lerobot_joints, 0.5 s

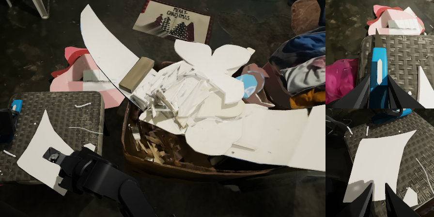R joints -14 5 27 -97 -21 28 63, 401 43 64, 38 63 -68, 85 -52 0, 20. L joints 36 -27 -45 75 47 26 -47, 581 224 31, 63 -7 -77, -5 -100 6, 27. Camera 290 -120 633, 41 -21 -89, -15 -98 16
{"right_j1.pos": -14.5, "right_j2.pos": 5.1, "right_j3.pos": 26.6, "right_j4.pos": -96.9, "right_j5.pos": -21.4, "right_j6.pos": 28.1, "right_j7.pos": 63.0, "right_grip.pos": 20, "left_j1.pos": 36.4, "left_j2.pos": -26.8, "left_j3.pos": -45.3, "left_j4.pos": 75.1, "left_j5.pos": 47.4, "left_j6.pos": 26.1, "left_j7.pos": -46.8, "left_grip.pos": 27}

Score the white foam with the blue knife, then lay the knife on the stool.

{"right_j1.pos": -14.5, "right_j2.pos": 4.7, "right_j3.pos": 26.6, "right_j4.pos": -97.2, "right_j5.pos": -21.4, "right_j6.pos": 28.1, "right_j7.pos": 63.0, "right_grip.pos": 20, "left_j1.pos": 36.1, "left_j2.pos": -26.5, "left_j3.pos": -45.3, "left_j4.pos": 74.2, "left_j5.pos": 47.6, "left_j6.pos": 26.0, "left_j7.pos": -46.8, "left_grip.pos": 0}
